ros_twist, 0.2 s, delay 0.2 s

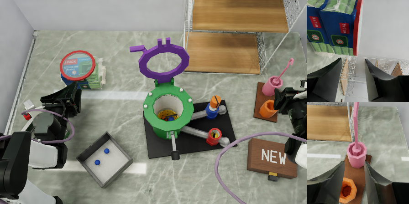R 416 -389 118, 98 4 -18, 4 -100 0, 35. L 402 302 114, 99 8 -13, 13 3 99, 40. Camera 6 -4 869, 43 5 -90, 5 -100 -3

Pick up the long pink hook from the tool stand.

right_twist: {linear: {x: 0.004, y: 0.001, z: -0.003}, angular: {x: 0.00, y: 0.00, z: 0.00}}
right_gripper: {position: 0.036}
left_twist: {linear: {x: 0.000, y: 0.000, z: 0.000}, angular: {x: 0.00, y: 0.00, z: 0.00}}
left_gripper: {position: 0.040}
